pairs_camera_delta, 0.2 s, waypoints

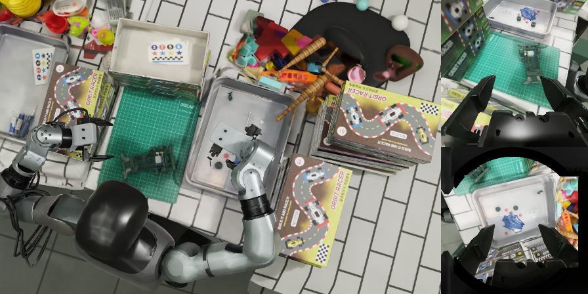R 45 -1 1082, -20 -11 97, 53 -85 1, 77. L -287 -15 1173, 77 5 63, 5 99 -14, 78. Camera 1256, 0 -14 -99

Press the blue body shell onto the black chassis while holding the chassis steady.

R: position x=+1 y=+0 z=+12 rotation rx=-0.5 ry=+3.1 rz=-7.9 grip=-1 | L: position x=+12 y=+7 z=+4 rotation rx=+0.0 ry=-1.6 rz=+4.1 grip=-1
